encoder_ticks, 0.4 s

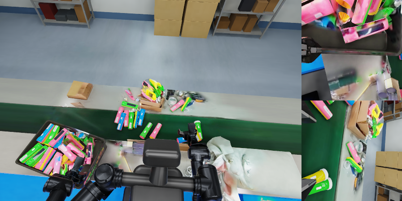R joints 12 -9 1 -123 -4 55 5, 464 -224 171, 81 12 -58, 16 -99 2, 107. L joints 95 34 52 -134 41 35 -19, 70 480 165, 34 -8 -94, -22 -97 0, 0. Camera -122 34 1388, 57 3 -82, 8 -100 2
2180,1947,2065,645,1998,2671,2104,107,3126,2435,2640,523,2513,2444,1827,0

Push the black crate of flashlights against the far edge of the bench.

2180,1947,2065,645,1998,2671,2104,107,3139,2424,2638,551,2494,2408,1803,0
